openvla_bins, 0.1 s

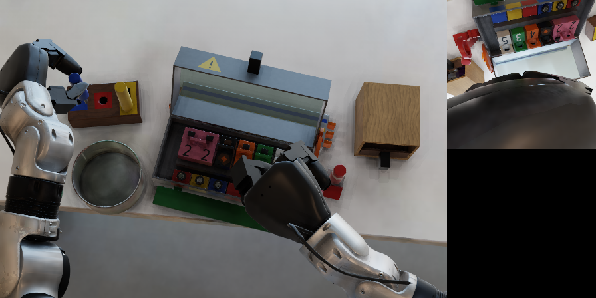R 66 23 882, -3 -31 95, -92 -35 -14, 0, tips -28 81 129, -25 84 122, -56 38 53. L -198 -92 952, 68 -5 74, -44 -83 35, 15, tips 28 72 126, 28 94 123, 58 42 50. Camera 1020, 0 -30 -95

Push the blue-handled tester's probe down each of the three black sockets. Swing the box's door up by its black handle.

128 128 128 128 128 128 0 128 128 128 128 128 128 128 128 128 126 127 131 128 127 126 0 128 128 128 128 128 128 128 128 128
